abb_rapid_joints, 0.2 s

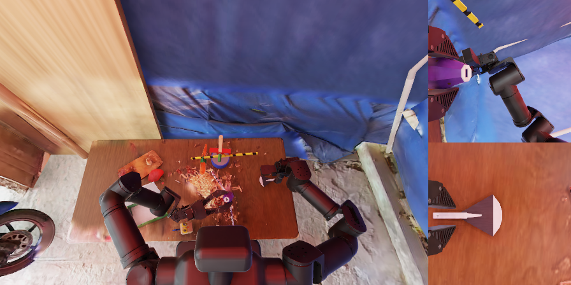R joints -39 -62 53 -103 18 31 81, 445 -332 37, 0 0 -100, 99 11 0, 26. L joints 82 146 22 -115 24 -47 53, 291 -48 232, 35 -94 6, -88 -35 -32, 44. Camera 64 8 1268, 45 1 -90, -1 -100 -1
T_ROB_R: MoveAbsJ [-38.6,-61.5,53.5,-103.1,18.2,30.7,81.1], vmax, fine, tool0;
T_ROB_R: g_MoveTo 26.2;
T_ROB_L: MoveAbsJ [82.0,145.9,22.3,-114.8,23.6,-47.1,53.1], vmax, fine, tool0;
T_ROB_L: g_MoveTo 43.8;

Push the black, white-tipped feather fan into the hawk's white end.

T_ROB_R: MoveAbsJ [-38.2,-61.1,53.8,-102.5,18.4,30.6,80.4], vmax, fine, tool0;
T_ROB_R: g_MoveTo 25.6;
T_ROB_L: g_MoveTo 0.0;
